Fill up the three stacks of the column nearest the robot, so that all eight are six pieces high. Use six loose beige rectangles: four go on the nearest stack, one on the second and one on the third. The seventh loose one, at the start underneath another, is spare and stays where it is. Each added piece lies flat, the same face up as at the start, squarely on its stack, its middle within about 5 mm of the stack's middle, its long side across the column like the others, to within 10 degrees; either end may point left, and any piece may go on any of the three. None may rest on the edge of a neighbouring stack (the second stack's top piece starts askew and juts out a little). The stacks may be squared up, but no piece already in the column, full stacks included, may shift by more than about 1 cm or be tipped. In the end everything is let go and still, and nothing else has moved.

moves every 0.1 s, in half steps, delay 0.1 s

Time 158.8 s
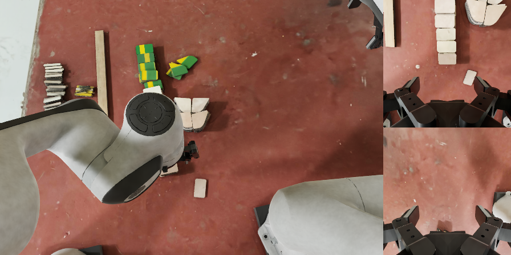C572 R579654350501600498524498403085e571577232 L485708293500600499597500523085e422571228

hold
hold
hold
hold
hold
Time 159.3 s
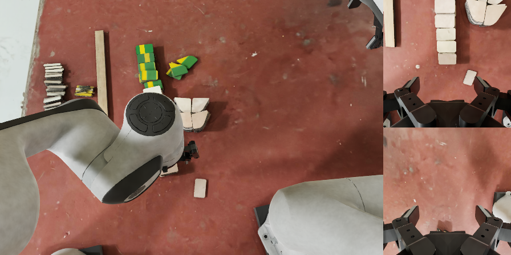C572 R579654350501600498524498403085e571577232 L485708293500600499597500523085e422571228

hold
hold
hold
hold
hold
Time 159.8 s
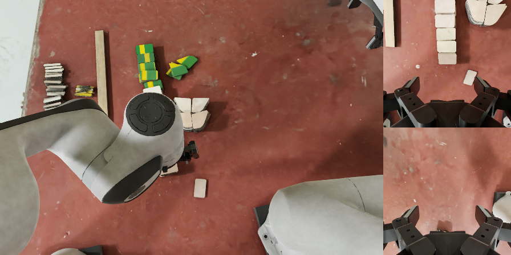C572 R579654350501600498524498403085e571577232 L485708293500600499597500523085e422571228

done
